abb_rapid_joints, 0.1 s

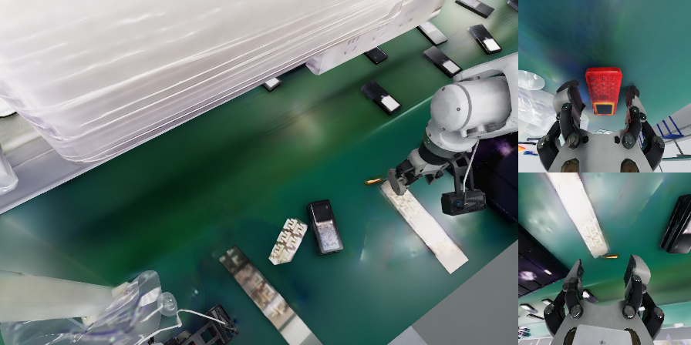R joints 52 -58 -83 -109 -99 -28 -32, 322 -297 123, -17 7 -98, 36 93 0, 78. L joints 51 -24 -22 -112 49 -33 -63, 275 306 12, 0 0 -100, -99 -12 0, 77. Camera 294 127 753, 34 -22 -92, -53 -85 0
T_ROB_R: MoveAbsJ [52.0,-58.1,-82.9,-108.7,-98.7,-27.6,-31.5], vmax, fine, tool0;
T_ROB_R: g_MoveTo 77.6;
T_ROB_L: MoveAbsJ [50.5,-23.7,-22.4,-112.3,48.7,-33.4,-63.0], vmax, fine, tool0;
T_ROB_L: g_MoveTo 77.5;

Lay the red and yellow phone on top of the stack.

T_ROB_R: MoveAbsJ [52.7,-57.3,-84.3,-108.9,-99.8,-26.8,-32.0], vmax, fine, tool0;
T_ROB_R: g_MoveTo 78.4;
T_ROB_L: g_MoveTo 78.4;
